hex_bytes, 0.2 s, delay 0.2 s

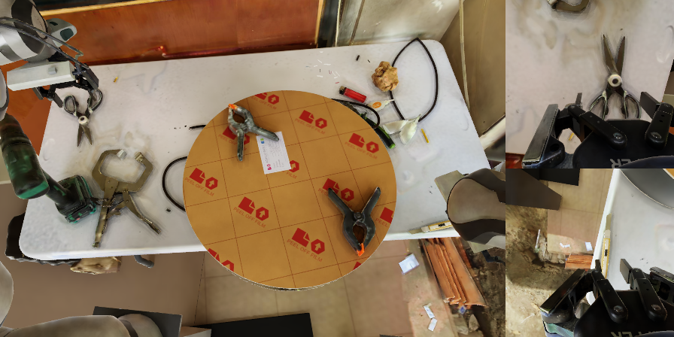R 404 690 187, 1 100 0, -28 0 96, 36. L -504 697 523, 1 99 -13, -98 -2 -21, 88. Camera 763, -4 91 41, 100 5 0

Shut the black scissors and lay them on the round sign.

7DA7F58138037F38239667DB843805800800800008
